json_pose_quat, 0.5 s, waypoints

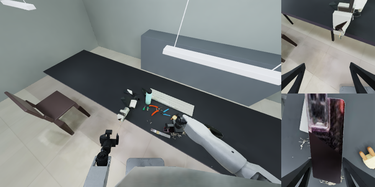R 391 -253 69, -1 -1 -100, 100 2 -1, 58. L 328 299 136, 78 7 -62, -1 -99 -13, 89. Base. Camera 158 61 916, 60 0 -80, 0 -100 0
{"right": {"position": [0.391, -0.253, 0.069], "rotation": [0.000, -0.698, -0.716, 0.010], "gripper": 0.058}, "left": {"position": [0.328, 0.299, 0.136], "rotation": [0.056, -0.901, 0.035, -0.429], "gripper": 0.089}, "base": [0.000, 0.000, 0.000]}

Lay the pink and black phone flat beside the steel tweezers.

{"right": {"position": [0.428, -0.180, 0.045], "rotation": [0.002, -0.740, -0.672, -0.002], "gripper": 0.018}}
